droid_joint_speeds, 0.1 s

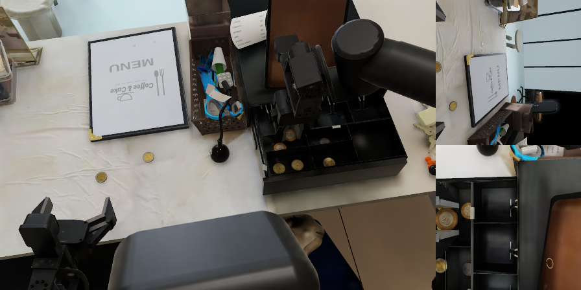R joints -89 -49 99 -90 -162 46 -70, 445 -207 110, 1 0 -100, 1 -100 0, 28. L joints 43 13 6 -147 12 25 -1, 354 224 136, 95 -15 -27, -15 -99 0, 107. Camera 7 -9 891, 48 -5 -88, -14 -99 -2

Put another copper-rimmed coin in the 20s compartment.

[-0.02, -0.01, -0.01, -0.01, -0.01, 0.00, -0.01, 1.00, 0.00, 0.00, 0.00, 0.00, 0.00, 0.00, 0.00, 0.00]
